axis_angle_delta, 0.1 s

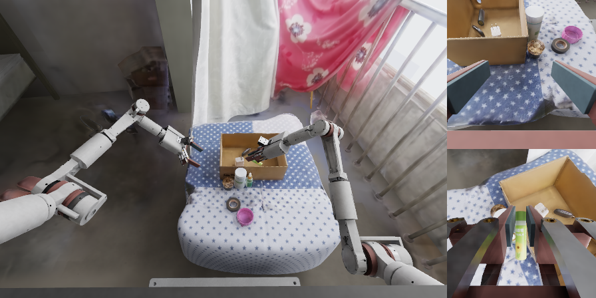R 665 -109 176, 30 55 -78, 89 -46 1, 14. L 691 99 135, -7 -71 -70, -100 9 1, 78. Base. Camera 115 0 848, 66 0 -75, -1 -100 0

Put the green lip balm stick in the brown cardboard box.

right position: 2.3 -0.8 0.1; rotation: -0.34 0.39 -0.86 2.0; gripper: 1.1
left position: 0.0 0.0 0.0
base: 0.0 0.0 0.0
